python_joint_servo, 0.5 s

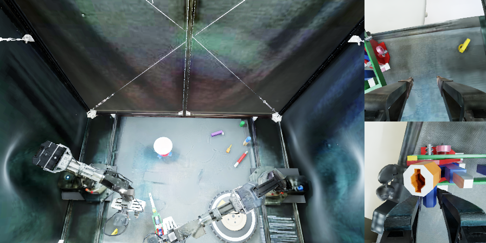R joints 25 42 -34 -2 66 7, -254 65 66, -9 23 -97, 94 35 0, 20. L joints -18 -17 48 -35 52 98, -170 246 107, -50 -3 -86, 10 99 -9, 35. Camera -213 27 1238, 44 -1 -90, 1 -100 2
right.servo_j([0.441, 0.737, -0.586, -0.034, 1.152, 0.117])
right.gripper.move(0.020)
left.servo_j([-0.321, -0.295, 0.841, -0.610, 0.904, 1.713])
left.gripper.move(0.035)

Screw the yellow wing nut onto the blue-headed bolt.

right.gripper.move(0.009)
left.servo_j([-1.112, -0.123, 0.670, -0.007, 1.007, 1.110])
left.gripper.move(0.036)
